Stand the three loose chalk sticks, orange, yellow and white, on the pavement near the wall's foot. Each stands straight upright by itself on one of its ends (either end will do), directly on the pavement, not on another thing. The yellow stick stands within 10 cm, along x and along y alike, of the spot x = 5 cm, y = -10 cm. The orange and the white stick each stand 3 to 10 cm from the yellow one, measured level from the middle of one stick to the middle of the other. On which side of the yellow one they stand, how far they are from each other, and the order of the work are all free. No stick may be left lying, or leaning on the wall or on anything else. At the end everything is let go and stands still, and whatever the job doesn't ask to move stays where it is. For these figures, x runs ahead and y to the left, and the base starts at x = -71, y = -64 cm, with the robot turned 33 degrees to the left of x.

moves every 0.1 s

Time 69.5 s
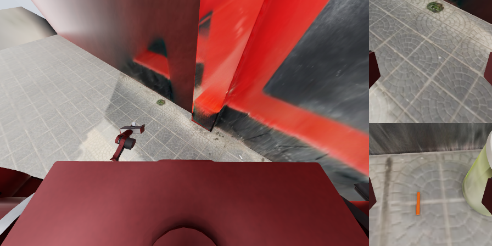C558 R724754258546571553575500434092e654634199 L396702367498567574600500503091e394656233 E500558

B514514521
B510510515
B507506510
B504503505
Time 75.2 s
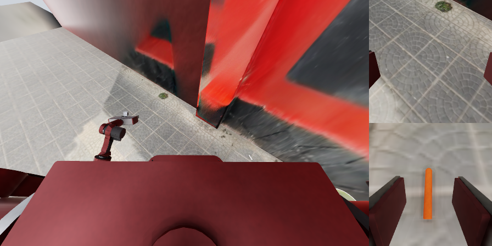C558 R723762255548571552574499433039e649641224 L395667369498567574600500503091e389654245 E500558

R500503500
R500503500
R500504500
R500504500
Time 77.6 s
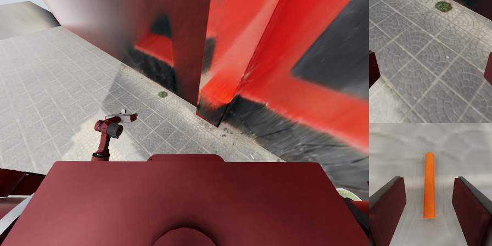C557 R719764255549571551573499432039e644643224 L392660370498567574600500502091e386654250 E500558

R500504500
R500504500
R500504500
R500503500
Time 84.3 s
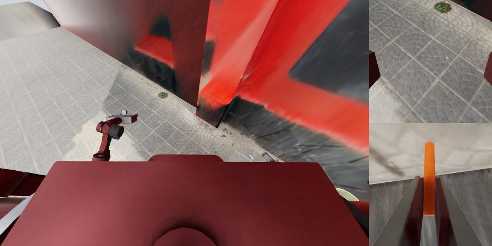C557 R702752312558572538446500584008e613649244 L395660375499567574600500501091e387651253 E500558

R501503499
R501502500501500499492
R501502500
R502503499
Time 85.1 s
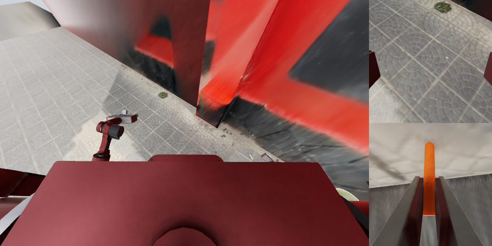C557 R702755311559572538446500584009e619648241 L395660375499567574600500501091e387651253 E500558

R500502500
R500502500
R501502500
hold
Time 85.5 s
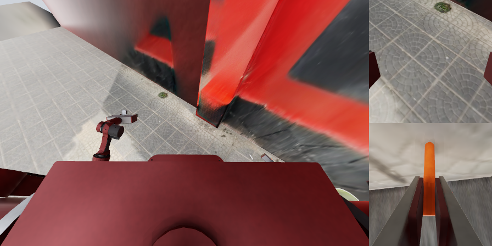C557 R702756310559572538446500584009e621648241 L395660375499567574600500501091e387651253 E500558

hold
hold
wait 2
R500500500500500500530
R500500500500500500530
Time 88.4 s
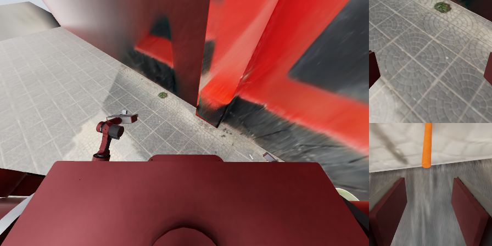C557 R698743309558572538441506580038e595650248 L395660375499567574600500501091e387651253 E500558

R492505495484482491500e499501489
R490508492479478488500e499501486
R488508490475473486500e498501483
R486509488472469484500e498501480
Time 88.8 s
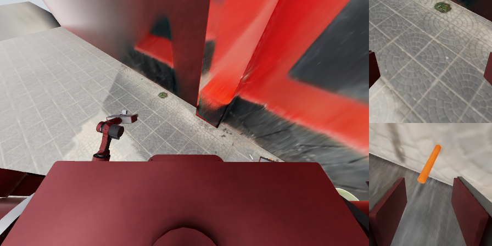C557 R693746306559573535421542545038e594650241 L395660375499567574600500501091e387651253 E500558

R484509486470466482500e498501478
R482510485469464481500e498500476
R482510485467462481500e499500475
R480510484466460480500e499499475
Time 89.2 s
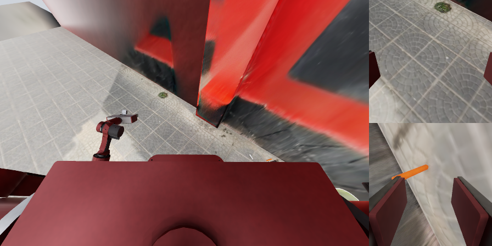C557 R686750300560573533428567482038e593651233 L395660375499567574600500501091e387651253 E500558

R479509483467458479500e498498474
R477509483468459480500e498497473
R476509483470460481500e499497474
R476508485471460481500e499496475
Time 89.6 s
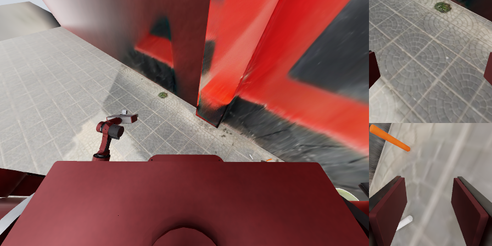C557 R675755292560571536490551415038e592649220 L395660375499567574600500501091e387651253 E500558

R476508485474463482500e499496477
R477508486476465484500e499496479
R477507487479468486500e499495481
R479506488483473488500e500496483
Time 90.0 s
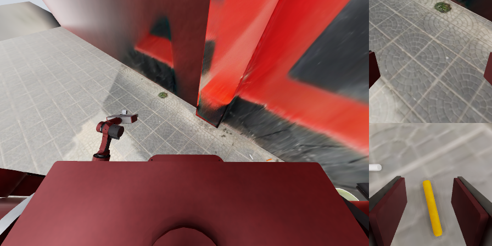C557 R666757287557571541540519411038e592648212 L395660375499567574600500501091e387651253 E500558

R483505490487479490500e500496487
R487503493490484493500e500497491
R492502497494490496500e500498494
R497501499e500499498
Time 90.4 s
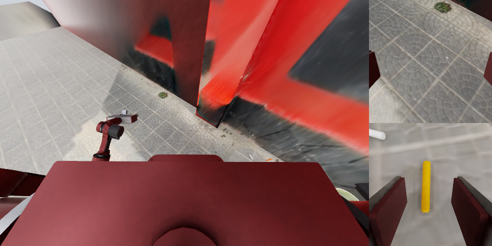C557 R661759284555571544562501421038e592647208 L395660375499567574600500501091e387651253 E500558

hold
hold
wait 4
R500503501
R501506502
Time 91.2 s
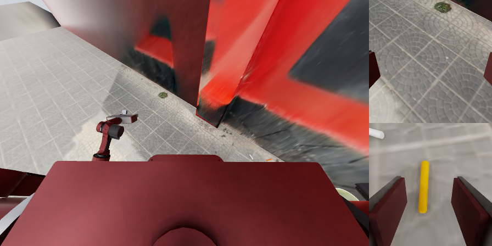C557 R661760283555571544563500422038e591647209 L395660375499567574600500501091e387651253 E500558

R501507501500501500500
R500506502
R499505503
R500504502
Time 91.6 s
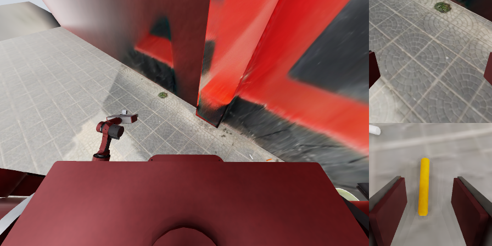C557 R662762284555571544562500422038e588648215 L395660375499567574600500501091e387651253 E500558

R500504502
R500504502500501500500
R500503501
R499503501
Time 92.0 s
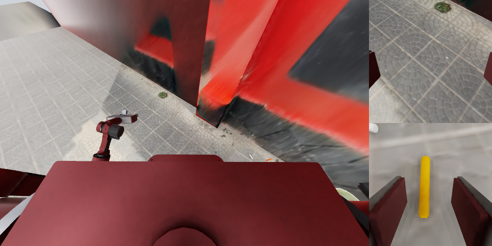C557 R662764285556571543562500421038e586649219 L395660375499567574600500501091e387651253 E500558

R499503500
R499503500
R499503500
R500503501
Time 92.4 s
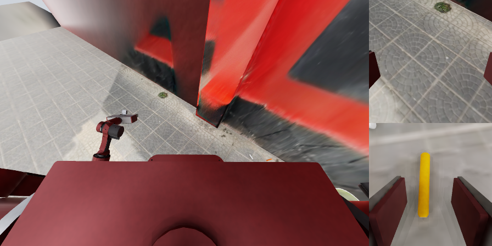C557 R662765285556571543562500421038e585649222 L395660375499567574600500501091e387651253 E500558

R500503501
R500502500
R499502500
hold
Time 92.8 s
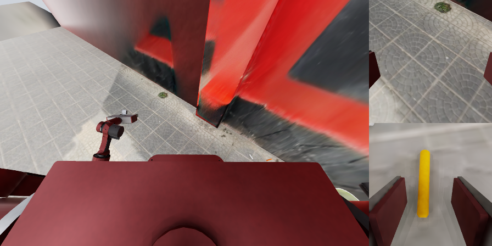C557 R662766285556571543562500421038e585649224 L395660375499567574600500501091e387651253 E500558

R500502501
R500503500
R500502500
hold
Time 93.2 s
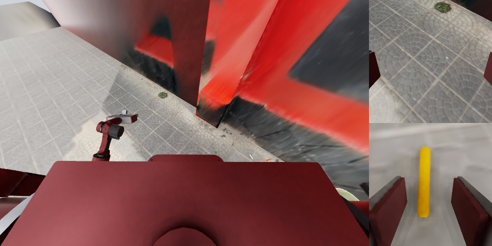C557 R662767285556571543561500421038e585649226 L395660375499567574600500501091e387651253 E500558

hold
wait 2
R500501500
hold
R500500500500500500462
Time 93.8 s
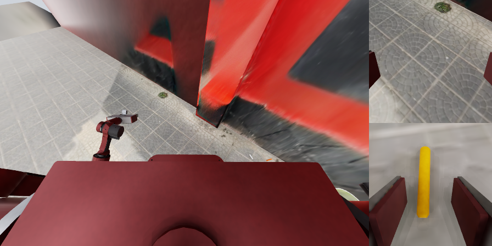C557 R662767285556571543562500421025e585649226 L395660375499567574600500501091e387651253 E500558

R500500500500500500462
R500500500500500500488
R499500500500500500492
R500500500500500500492
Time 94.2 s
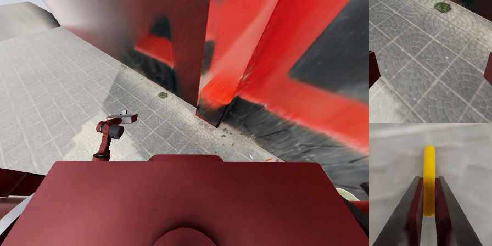C557 R662767285556571543562500421009e585649226 L395660375499567574600500501091e387651253 E500558

R500500500500500500492
R500497500
R500494500
R500490500
R500487499
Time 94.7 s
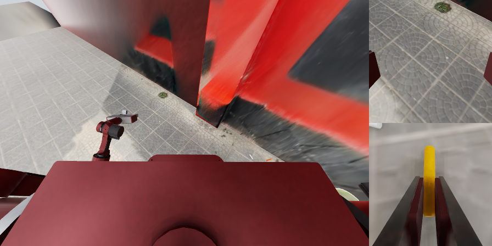C557 R661764286555571544562501421008e586649221 L395660375499567574600500501091e387651253 E500558

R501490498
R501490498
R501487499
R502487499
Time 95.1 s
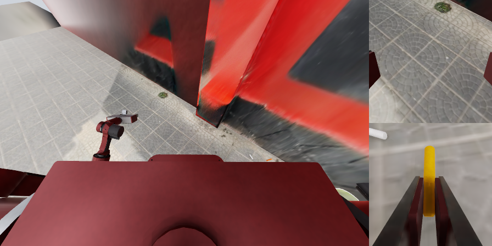C557 R661760286555571543562500421008e590648211 L395660375499567574600500501091e387651253 E500558

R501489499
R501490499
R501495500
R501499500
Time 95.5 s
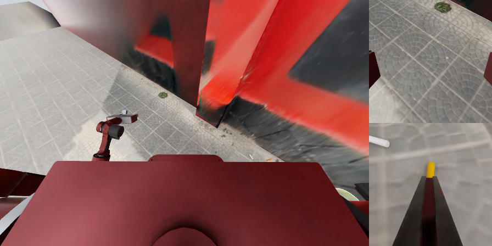C557 R661756285555571543562500421000e594646206 L395660375499567574600500501091e387651253 E500558

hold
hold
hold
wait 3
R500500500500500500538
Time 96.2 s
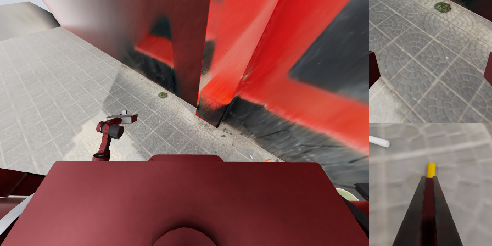C557 R661756285555571543562500421000e594646206 L395660375499567574600500501091e387651253 E500558

R500500500500500500538
R500500500500500500517
hold
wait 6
R501504501500501500500
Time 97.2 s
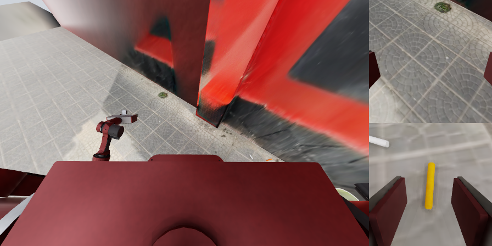C557 R661756285556571543562500421038e594646206 L395660375499567574600500501091e387651253 E500558

R503508502
R502508503500502500500
R502507503
R500505502
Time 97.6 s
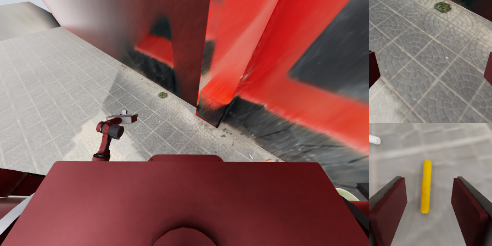C557 R663760286557571542560499420038e591648212 L395660375499567574600500501091e387651253 E500558

R501504501500502500500
R501505501
R500506503
R500506502500501501500
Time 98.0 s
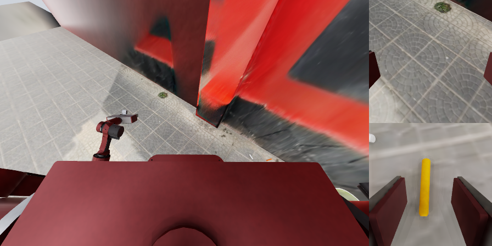C557 R664762286558571540558499419038e588649219 L395660375499567574600500501091e387651253 E500558

R500505501
R501504501500501500500e489501518
R502503501e488501520
R499502501
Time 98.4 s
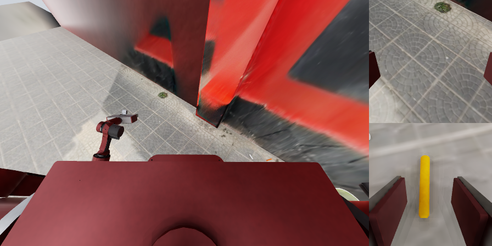C557 R664764286558571540557500418038e585649224 L395660375499567574600500501091e387651253 E500558

R499502502
R500503501e494500513
R499503501e494500513
R499503501
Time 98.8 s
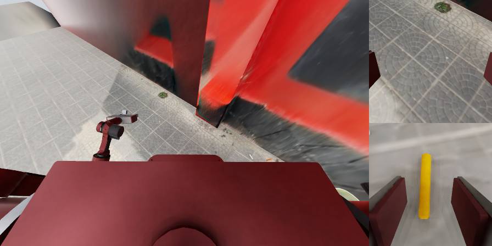C557 R664765286558571540558498419038e583649229 L395660375499567574600500501091e387651253 E500558

R499503500
R499503501e502500502
R499503501e504500499
R501502499
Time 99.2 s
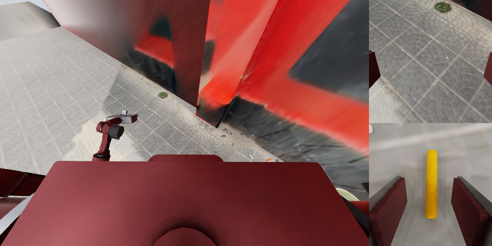C557 R663766288558571540558500418038e583649232 L395660375499567574600500501091e387651253 E500558

R500501500
R500502500
R500503500
R500502501
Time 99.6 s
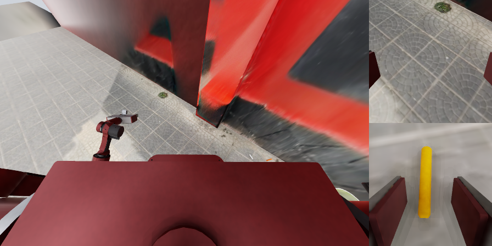C557 R664767286558571540558499418038e584650233 L395660375499567574600500501091e387651253 E500558

hold
hold
hold
hold
R500500500501501500462
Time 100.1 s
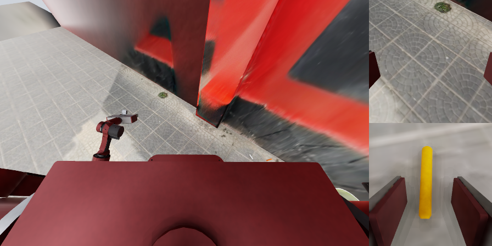C557 R664767287558571540557499418038e584650233 L395660375499567574600500501091e387651253 E500558

R500500500501501500462
R499500500500500500488
R500500499500500500492
R500500500500500500492
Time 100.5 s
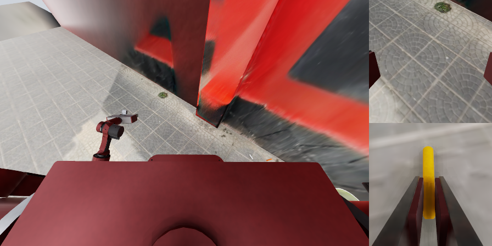C557 R664767287558571540557500418009e584650234 L395660375499567574600500501091e387651253 E500558

R500500500500500500492
R500497500
R500494500
R500489501
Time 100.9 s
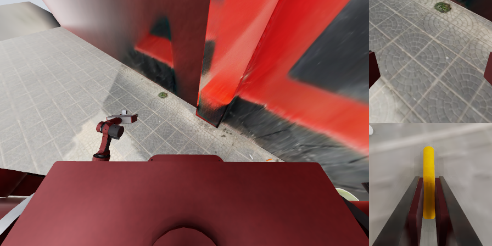C557 R663766288557571540556502417009e584649231 L395660375499567574600500501091e387651253 E500558

R500487499
R501490498
R502490498
R502487499
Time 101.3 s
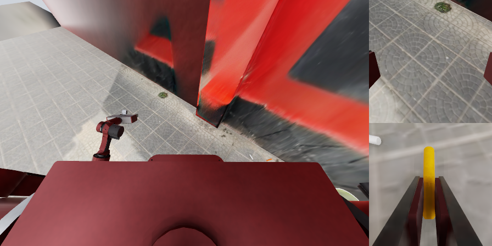C557 R663761288558571540557501418009e589649217 L395660375499567574600500501091e387651253 E500558

R502487498
R501489499
R500491499
R500495499
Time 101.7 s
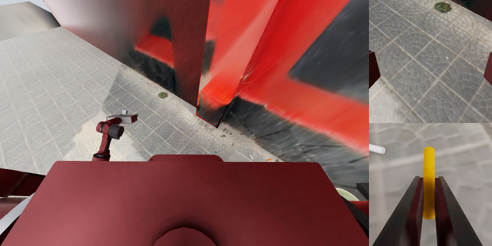C557 R663757287558571540557500418009e593647210 L395660375499567574600500501091e387651253 E500558

hold
hold
hold
R501499501499499499492e500500501
R503498506497494496492e502501503
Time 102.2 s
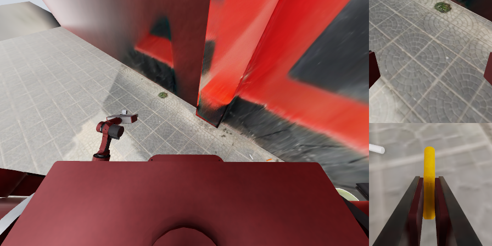C557 R664756287558571540559498419009e594647210 L395660375499567574600500501091e387651253 E500558

R504498511494488493492e506501504
R505497515491482489492e509502505
R507495521489477486492e511502507
R508494525486473483492e513502509
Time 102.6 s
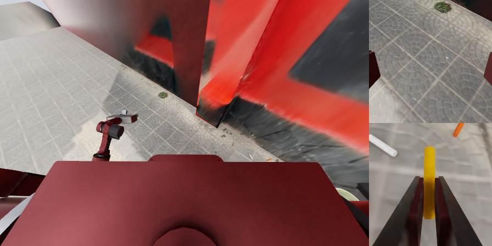C557 R666755293557568546575479438008e597648211 L395660375499567574600500501091e387651253 E500558

R508494528484470480492e515502511
R508494530482466477492e517502512
R509494531481463474492e519502512
R509494530480462473492e520501513
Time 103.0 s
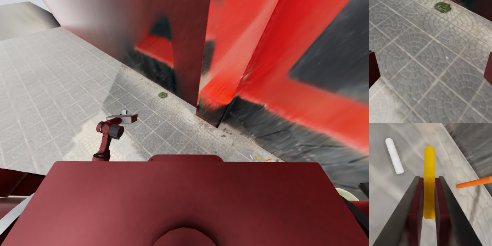C557 R670752307552562558576436501008e605649217 L395660375499567574600500501091e387651253 E500558

R508495529479461471492e520501513
R509497527478461470492e522500514
R510498524478461468492e522499514
R511498520478462468492e523498512
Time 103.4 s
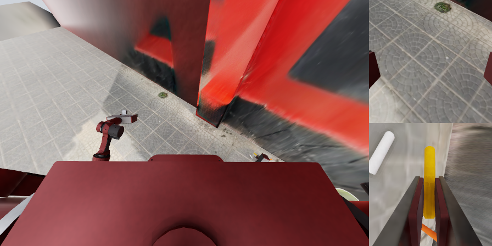C557 R674751318542562566521422559008e615649223 L395660375499567574600500501091e387651253 E500558

R514499516478462468492e518498514
R513501513479464470492e520497513
R517501509479466471492e518497513
R518501506481469473492e516497512
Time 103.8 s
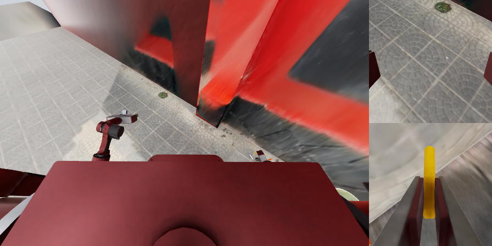C557 R679752323536566566459447575008e622648227 L395660375499567574600500501091e387651253 E500558

R518500503482472474492e515496510
R518500501484477479492e513497509
R516500501486478481492e513496508
R514500500489483485492e510497506
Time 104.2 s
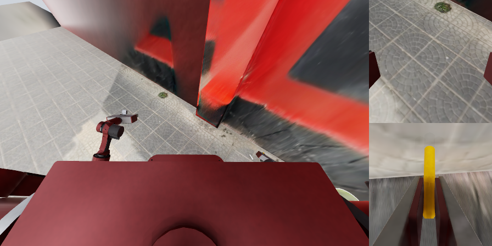C557 R686752324534570562419488558008e628647231 L395660375499567574600500501091e387651253 E500558

R511499499492489490492e507498504
R507499499495493494492e504499502
R503500500498498498492e501499501
hold
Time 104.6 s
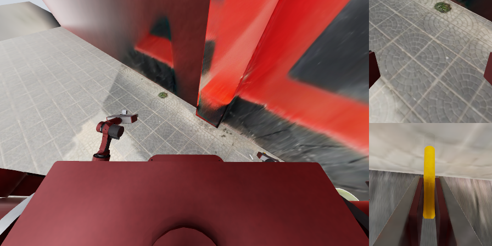C557 R689752323534572560413499550008e630646232 L395660375499567574600500501091e387651253 E500558

hold
hold
hold
R500502500
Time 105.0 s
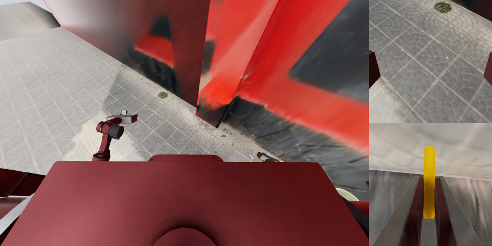C557 R689752323534572560413500549008e630646232 L395660375499567574600500501091e387651253 E500558

R500504500
R500504500
R500503500
R500503500
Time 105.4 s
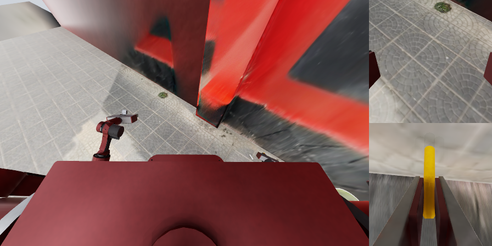C557 R689754323534572560413500549008e631646234 L395660375499567574600500501091e387651253 E500558

R501502501
R501502501
R500503500
R500503500
